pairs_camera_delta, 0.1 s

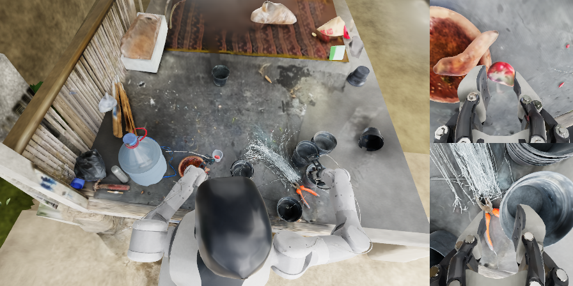R 574 180 1323, -10 2 99, 96 -27 10, 35. L -57 200 1385, 20 13 97, 83 50 -24, 32. Camera 1415, 2 -47 -88

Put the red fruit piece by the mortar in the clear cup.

R: position x=+0 y=+0 z=+0 rotation rx=+0.0 ry=+0.0 rz=+0.0 grip=-1 | L: position x=+14 y=-34 z=+4 rotation rx=+1.7 ry=+2.4 rz=+1.6 grip=-2
